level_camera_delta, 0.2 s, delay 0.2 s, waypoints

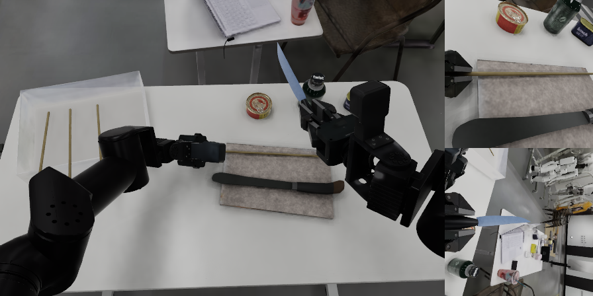R 166 542 370, -35 39 85, 93 0 38, 20. L -16 847 446, 58 73 38, -6 49 -87, 6. Camera 873, 0 88 47, 100 0 0

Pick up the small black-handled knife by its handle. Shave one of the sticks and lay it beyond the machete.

R500500500500500500480 L502500499502500500494
